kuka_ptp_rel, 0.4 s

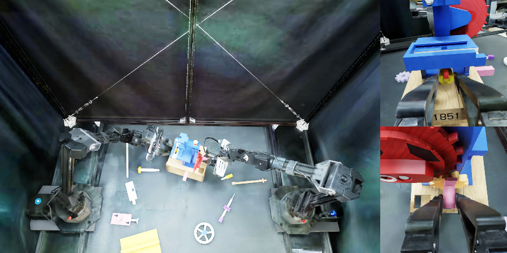R joints -31 -6 38 44 14 -54, 188 -77 137, 21 70 -69, 97 -26 3, 15. L joints 55 28 29 75 -79 -30, 227 51 130, -29 -96 -1, -96 29 -2, 19. Camera -214 21 1231, 45 -3 -89, 0 -100 3

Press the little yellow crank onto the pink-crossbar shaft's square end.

R: GRIP(0.0)
L: PTP_REL {A1 -0.74, A2 0.21, A3 0.03, A4 -0.63, A5 0.37, A6 0.50}
L: GRIP(6.2)
